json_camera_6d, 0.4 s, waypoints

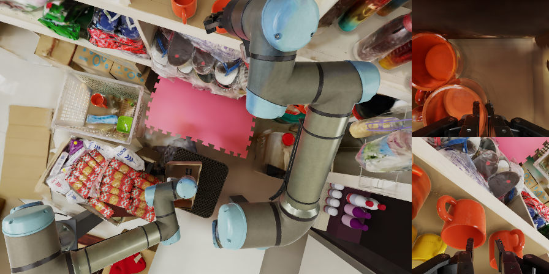R 36 -310 582, -29 -48 83, -90 43 -7, 29. L -90 219 1143, -6 10 99, 9 -99 10, 10. Camera 1202, 4 -6 -100
{"right": {"position": [0.036, -0.310, 0.582], "rotation": [0.321, 0.768, 0.554, -0.902, 0.426, -0.068], "gripper": 0.029}, "left": {"position": [-0.090, 0.219, 1.143], "rotation": [-0.993, -0.100, -0.055, 0.094, -0.990, 0.101], "gripper": 0.010}}

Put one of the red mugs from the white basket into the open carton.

{"right": {"position": [0.036, -0.310, 0.582], "rotation": [0.321, 0.767, 0.556, -0.902, 0.426, -0.067], "gripper": 0.029}, "left": {"position": [-0.090, 0.224, 1.152], "rotation": [-0.991, -0.120, -0.060, 0.113, -0.988, 0.107], "gripper": 0.000}}
